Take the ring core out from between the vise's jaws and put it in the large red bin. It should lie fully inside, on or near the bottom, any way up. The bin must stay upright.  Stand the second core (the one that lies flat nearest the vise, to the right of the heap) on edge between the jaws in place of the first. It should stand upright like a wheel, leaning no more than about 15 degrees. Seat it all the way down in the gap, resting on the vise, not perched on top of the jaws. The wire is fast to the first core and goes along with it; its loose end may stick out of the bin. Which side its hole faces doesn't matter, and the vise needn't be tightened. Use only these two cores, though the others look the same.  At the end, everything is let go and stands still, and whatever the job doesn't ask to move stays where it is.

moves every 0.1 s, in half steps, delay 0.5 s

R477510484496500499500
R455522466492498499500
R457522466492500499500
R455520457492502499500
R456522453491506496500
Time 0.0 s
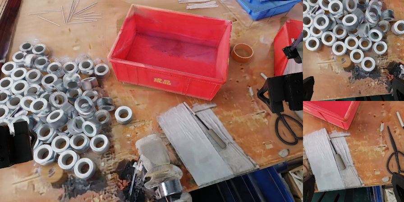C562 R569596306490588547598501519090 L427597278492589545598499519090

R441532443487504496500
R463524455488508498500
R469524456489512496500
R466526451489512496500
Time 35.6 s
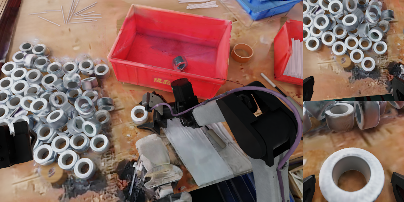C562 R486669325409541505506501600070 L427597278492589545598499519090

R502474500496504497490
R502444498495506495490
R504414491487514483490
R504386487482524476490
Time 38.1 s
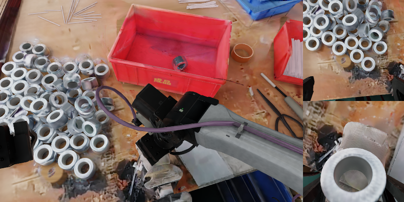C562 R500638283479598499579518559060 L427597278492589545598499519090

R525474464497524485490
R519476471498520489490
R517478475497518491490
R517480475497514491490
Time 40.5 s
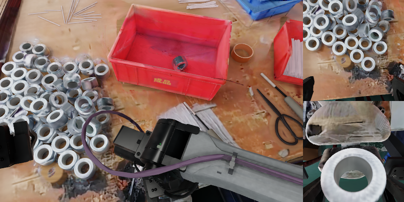C562 R509634259507598482597498525060 L427597278492589545598499519090

R498500502
hold
hold
R498506500
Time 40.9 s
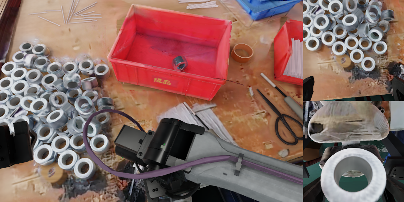C562 R508633259505598483597499525060 L427597278492589545598499519090

R498512500498500502490
R498514498
R499520496
R501526496496500499490
R503526494
R503526492
R502528490
R504528489
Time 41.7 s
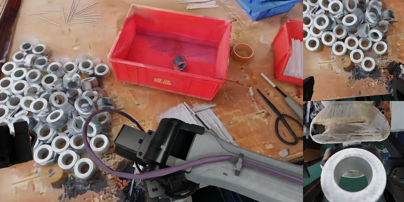C562 R508633259504599484597500525060 L427597278492589545598499519090

R502526486
R503520484
R503516482
R503516484492500499490
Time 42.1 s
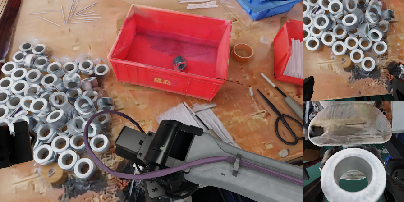C562 R508635259505598483597499525060 L427597278492589545598499519090

R504518487488502498490
R503522492482502497490
R503526496477502494490
R503526496477500494490
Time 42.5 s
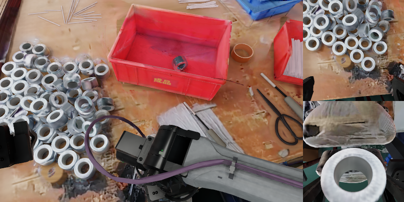C562 R509637257506598483597499525060 L427597278492589545598499519090

R502530498475498491490
R501526496473496491490
R501520496475496493490
R501522496473498493490
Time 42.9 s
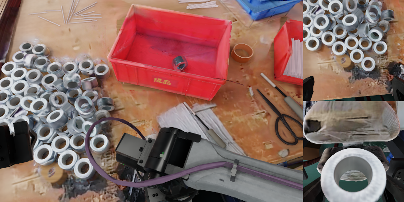C562 R508637257504598480597501525060 L427597278492589545598499519090

R502522498473498493490
R502520498475498493490
R502524498481498494490
R503524496485498495490
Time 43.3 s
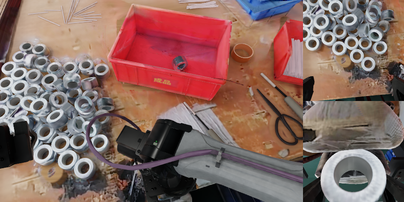C562 R508641258507596473597500524060 L427597278492589545598499519090

R503524496487498496490
R502528498487498496490
R500530498486500498490
R500530498486500498490
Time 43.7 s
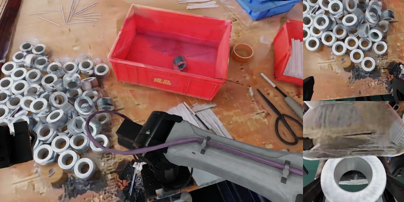C562 R508642258509593465597499524060 L427597278492589545598499519090

R502526498488500498490
R503524496490500498490
R503522496490500498490
R503522496490500498490
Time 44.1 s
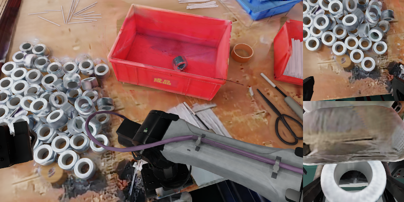C562 R508644258510592463597499525060 L427597278492589545598499519090

R503522496490500498490
R503522496490500498490
R505520497492500497490
R505516497
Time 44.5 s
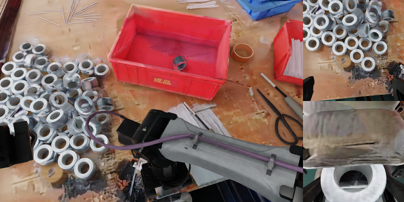C562 R508644259510592462597499525060 L427597278492589545598499519090

R503506496
R503502496
R503502496
R503502496
R503502496
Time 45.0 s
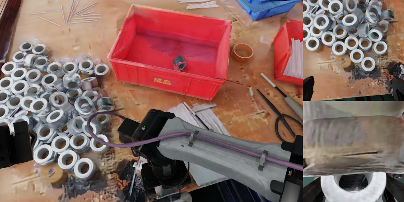C562 R508647259511591459597500525060 L427597278492589545598499519090

R503502496
R503502496
R502502498
R502502498
R502502498
R502502498
R502502498
R502502498
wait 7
R504502501500500498523
R504502501500500498523
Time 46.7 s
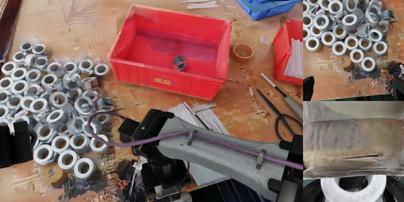C562 R508647259510591459597500525060 L427597278492589545598499519090

R504502501500500498520
R497496506
R495494507505498505500
R495494507505498505500
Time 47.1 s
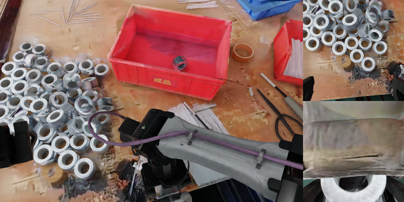C562 R508647259510590459597500524062 L427597278492589545598499519090

R494470511505500505500
R491446515505500505500
R491418519513498506500
R495402517521498508500
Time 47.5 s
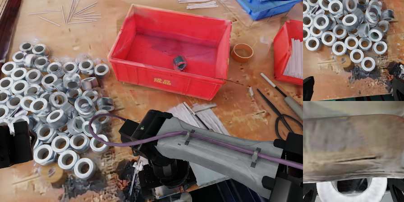C562 R509648258513589456597498524082 L427597278492589545598499519090

R504408511529498507500
R511416508535500508500
R509426504539502509500
R505434507543502510500
R500452510533504508500
R498468510521504506500
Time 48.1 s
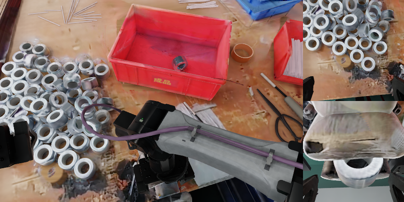C562 R506637261509593464597501525082 L427597278492589545598499519090

R496482509513504504500
R497486508509504504500
R495486505508502503500
R495484503507502505500
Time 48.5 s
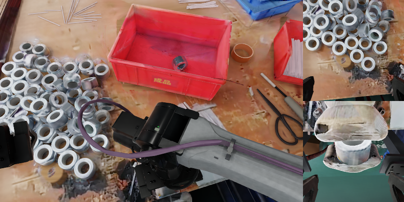C562 R508628261505598481596500527082 L427597278492589545598499519090

R493484503505502505500
R496488501503500505500
R498492502
hold
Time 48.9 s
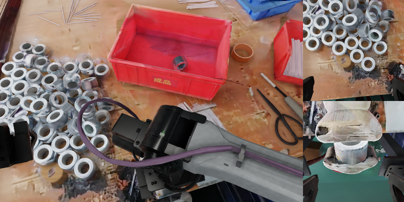C562 R508628262506599484597498526082 L427597278492589545598499519090

hold
hold
hold
hold
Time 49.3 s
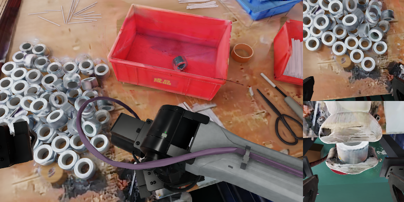C562 R507626262504599486597500525082 L427597278492589545598499519090

hold
hold
hold
hold
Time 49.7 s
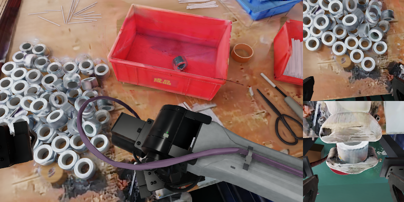C562 R507626262504599486597500525082 L427597278492589545598499519090

hold
hold
hold
hold
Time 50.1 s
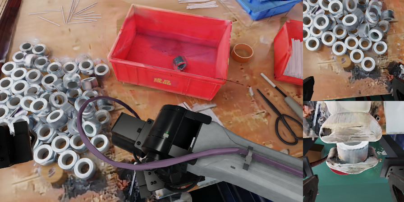C562 R507626262504599486597500525082 L427597278492589545598499519090

hold
hold
hold
hold
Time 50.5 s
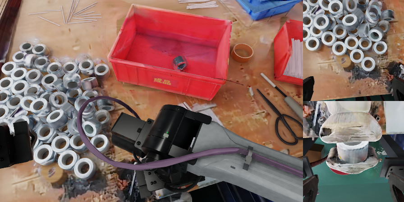C562 R507626262504599486597500525082 L427597278492589545598499519090

done
